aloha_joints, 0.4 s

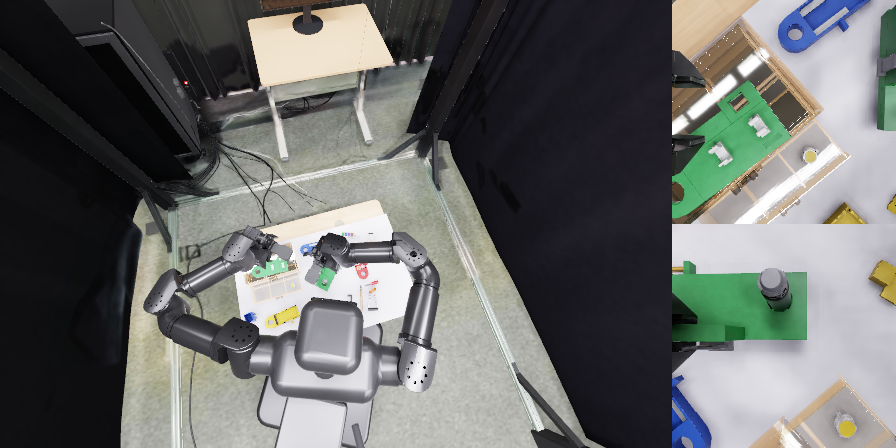R joints -90 -14 112 -104 -4 19 66, 360 47 115, 0 0 -100, 35 94 0, 12. L joints -49 73 -61 -131 -9 34 -88, 359 275 180, -3 -8 -100, -94 35 0, 38. Camera 66 -6 1294, 38 2 -92, 8 -100 2
[-0.862, 1.283, -1.062, -2.285, -0.156, 0.602, -1.530, 0.36, -1.575, -0.237, 1.962, -1.809, -0.076, 0.332, 1.145, 0.11]

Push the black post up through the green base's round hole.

[-0.862, 1.283, -1.062, -2.285, -0.156, 0.602, -1.530, 0.37, -1.538, -0.235, 1.957, -1.794, -0.041, 0.329, 1.149, 0.00]
